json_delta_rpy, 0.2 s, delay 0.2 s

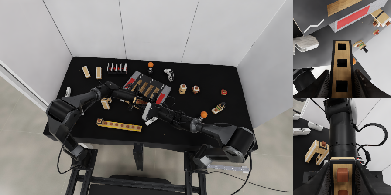R 223 16 216, 50 85 -16, 75 -33 58, 31. L 272 -19 134, 2 -86 -52, 75 -33 57, 31. Camera -158 -24 922, 50 0 -87, 3 -100 2

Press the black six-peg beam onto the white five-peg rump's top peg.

{"right": {"position": {"x": 0.1, "y": 0.3, "z": 0.1}, "grip": 0.00}, "left": {"grip": 0.46}}
